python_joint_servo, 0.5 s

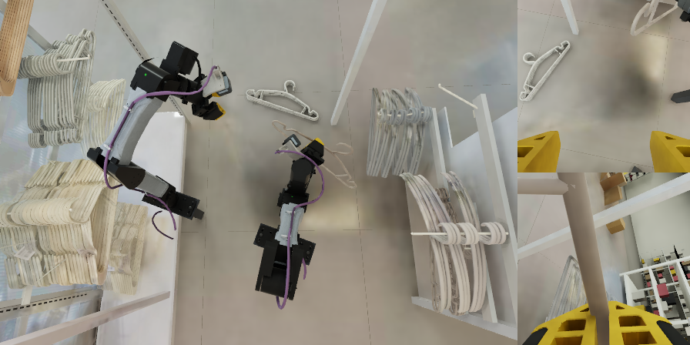R joints 7 62 16 34 10 -66, 342 -218 598, 98 -6 -20, 16 -38 91, 3. L joints -12 89 104 -79 27 39, 309 88 736, 29 -52 -80, -84 -53 4, 55. Camera -46 -226 1543, 23 15 -96, 35 -93 -6
right.servo_j([0.118, 1.084, 0.279, 0.595, 0.175, -1.150])
right.gripper.move(0.003)
left.servo_j([-0.211, 1.550, 1.816, -1.382, 0.464, 0.677])
left.gripper.move(0.055)

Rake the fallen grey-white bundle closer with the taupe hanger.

right.servo_j([0.140, 1.331, 0.311, 0.947, -0.089, -1.010])
right.gripper.move(0.000)
left.servo_j([-0.318, 1.617, 1.804, -1.263, 0.540, 0.748])
left.gripper.move(0.054)
